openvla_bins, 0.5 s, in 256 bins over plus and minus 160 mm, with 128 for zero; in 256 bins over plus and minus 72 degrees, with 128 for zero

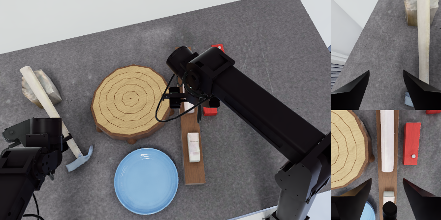R 78 -17 681, -1 26 97, 100 -2 1, 61. L -361 113 636, -59 4 80, 71 -43 55, 62. Camera 752, -1 -40 -92

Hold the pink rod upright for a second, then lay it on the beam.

125 64 150 141 127 128 176 128 128 128 128 128 128 175
